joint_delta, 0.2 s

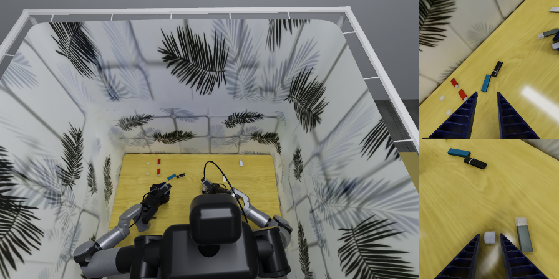R joints -24 -27 45 -96 -23 42 -83, 397 1 16, 51 52 -68, 71 -71 0, 34. L joints -3 67 -35 -120 -4 21 61, 401 212 119, 75 -41 -52, -64 -65 -42, 33. Camera -82 0 1422, 51 -4 -86, -7 -100 0

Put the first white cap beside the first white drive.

R501502503510501492497501 L500500500500500500500501
